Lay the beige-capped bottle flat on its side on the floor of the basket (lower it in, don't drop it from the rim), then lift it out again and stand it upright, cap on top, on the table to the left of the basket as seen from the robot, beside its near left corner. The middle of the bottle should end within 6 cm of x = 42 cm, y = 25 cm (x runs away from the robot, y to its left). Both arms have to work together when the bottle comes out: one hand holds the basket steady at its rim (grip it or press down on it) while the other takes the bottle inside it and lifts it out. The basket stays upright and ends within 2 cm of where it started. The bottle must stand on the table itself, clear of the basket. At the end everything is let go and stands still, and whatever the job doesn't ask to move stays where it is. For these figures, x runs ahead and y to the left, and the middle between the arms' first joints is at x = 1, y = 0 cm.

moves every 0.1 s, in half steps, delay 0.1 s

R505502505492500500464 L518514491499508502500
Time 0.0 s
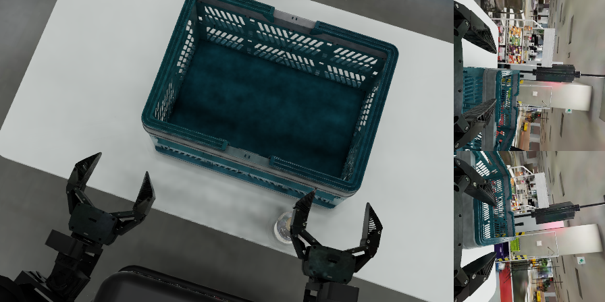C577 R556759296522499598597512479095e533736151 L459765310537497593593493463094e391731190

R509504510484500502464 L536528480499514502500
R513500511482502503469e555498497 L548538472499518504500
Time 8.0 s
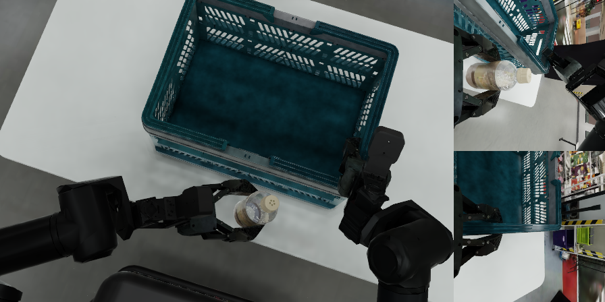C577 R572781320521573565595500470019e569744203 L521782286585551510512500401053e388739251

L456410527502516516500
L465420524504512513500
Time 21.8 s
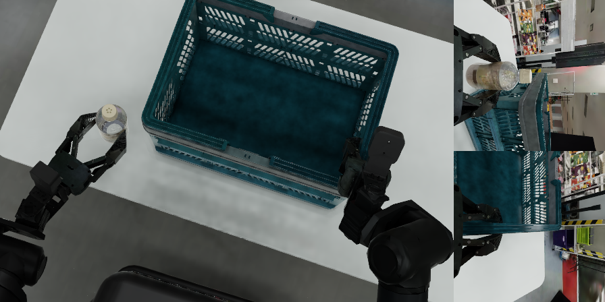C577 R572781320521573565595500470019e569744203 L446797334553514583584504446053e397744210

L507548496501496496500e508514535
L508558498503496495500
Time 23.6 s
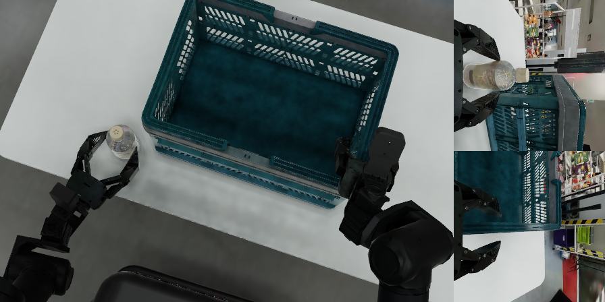C577 R572780319521573565595500469056e568744202 L446819330550510586587500450075e410752227

R492458479e511496495 L463484442500498500507e448480454
R493460483e517492493 L467486447e448478463
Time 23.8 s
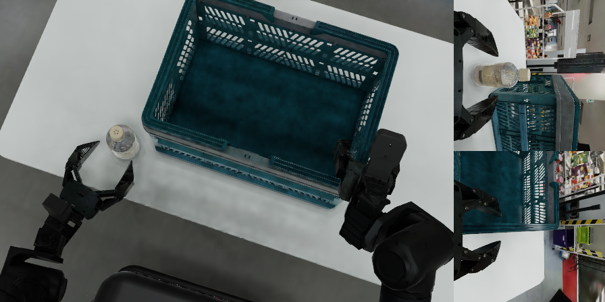C577 R571776317521573565595500469056e568744202 L443818325549510587587500451086e406751222

R494452477 L478462442
R490438470 L475434440
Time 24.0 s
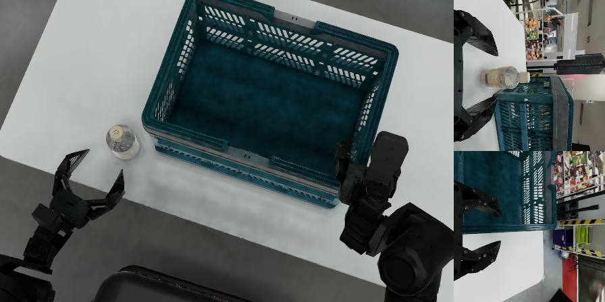C577 R570772314521574564595500469056e569744202 L439816320549511587587500451086e400747218

R491438475e526486497 L474426451
R493450483e545476492 L485432467
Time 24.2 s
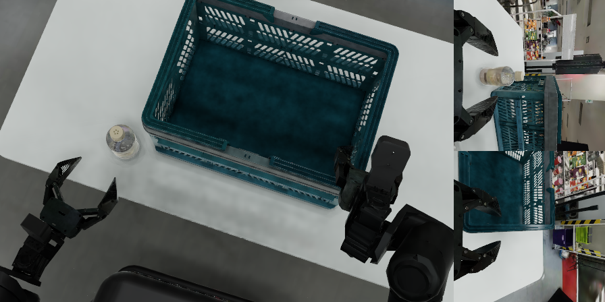C577 R569766311521574564595500469056e570744202 L436809314549511587587500451086e393742210

R497474490 L492460486
R496492499 L496486495
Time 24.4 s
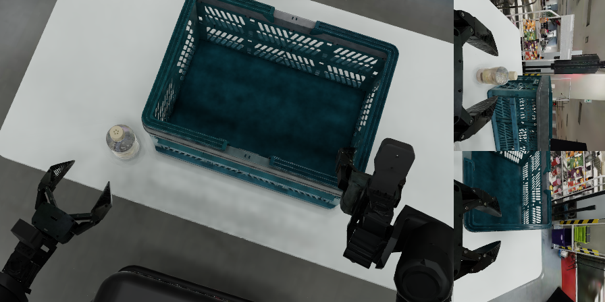C577 R569762309521573565595500469056e574742201 L435803311549511586587500451086e388738206

hold
hold
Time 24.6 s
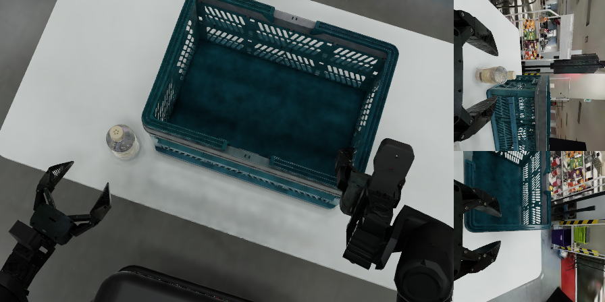C577 R569761309521573565595500469056e574741201 L435802311549511586587500450086e387737205

hold
hold
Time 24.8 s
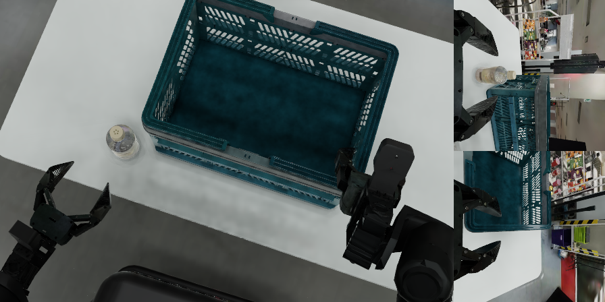C577 R569761309521573565595500469056e574741201 L435802311549511586587500450086e387737205

hold
hold
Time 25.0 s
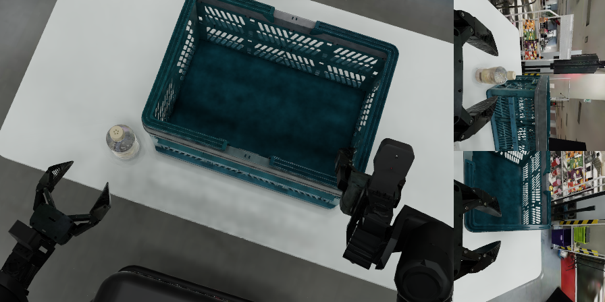C577 R569761309521573565595500469056e574741201 L435802311549511586587500450086e387737205

hold
hold
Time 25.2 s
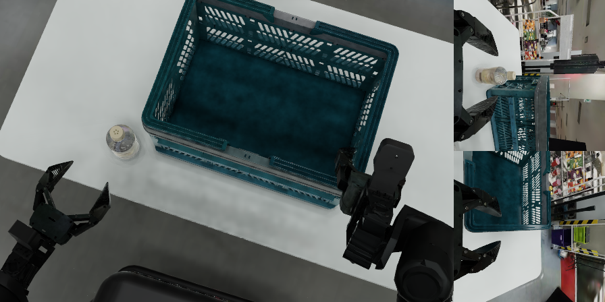C577 R569761309521573565595500469056e574741201 L435802311549511586587500451086e387737205

hold
hold
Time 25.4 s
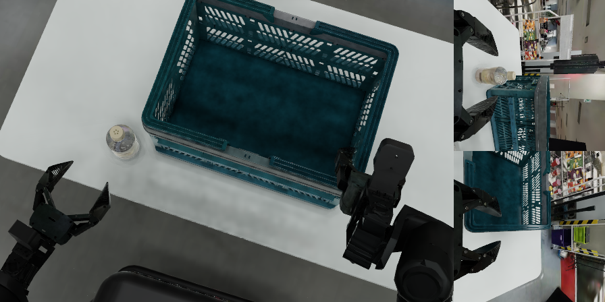C577 R569761309521573565595500469056e574741201 L435802311549511586587500451086e387737205

hold
hold
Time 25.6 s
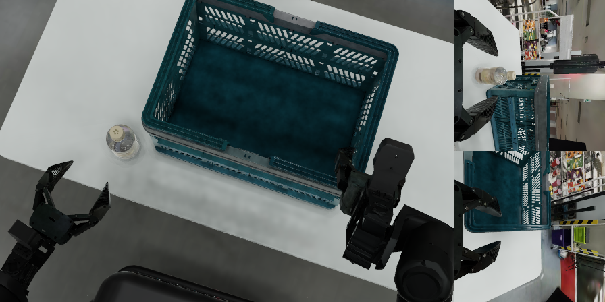C577 R569761309521573565595500469056e574741201 L435802311549511586587500451086e387737205

hold
hold
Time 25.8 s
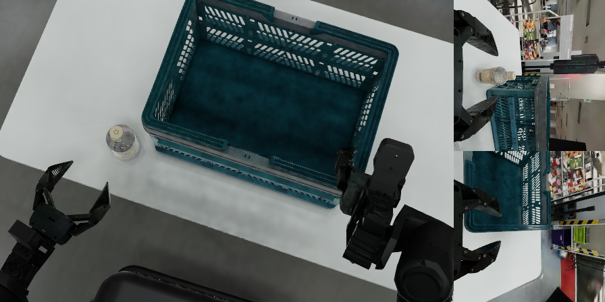C577 R569761309521573565595500469056e574741201 L435802311549511586587500451086e387737205

done
